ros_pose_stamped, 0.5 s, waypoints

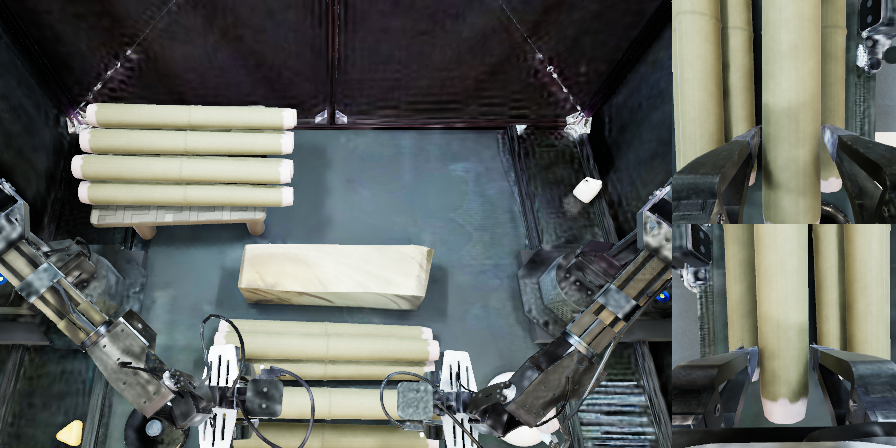R -215 -139 120, 10 40 -91, 100 -5 8, 42. L -208 130 128, 4 -43 -90, -100 0 -5, 47. Camera -303 17 959, 44 -2 -90, -1 -100 2
right_pose: {position: {x: -0.2149, y: -0.1390, z: 0.1198}, orientation: {x: -0.703, y: -0.679, z: -0.178, w: 0.113}}
right_gripper: {position: 0.0423}
left_pose: {position: {x: -0.2083, y: 0.1296, z: 0.1283}, orientation: {x: 0.685, y: -0.694, z: 0.172, w: 0.138}}
left_gripper: {position: 0.0474}

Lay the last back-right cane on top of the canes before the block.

right_pose: {position: {x: -0.2291, y: -0.1319, z: 0.0730}, orientation: {x: -0.698, y: -0.683, z: -0.178, w: 0.121}}
right_gripper: {position: 0.0292}
left_pose: {position: {x: -0.2219, y: 0.1375, z: 0.0739}, orientation: {x: 0.677, y: -0.701, z: 0.176, w: 0.136}}
left_gripper: {position: 0.0286}
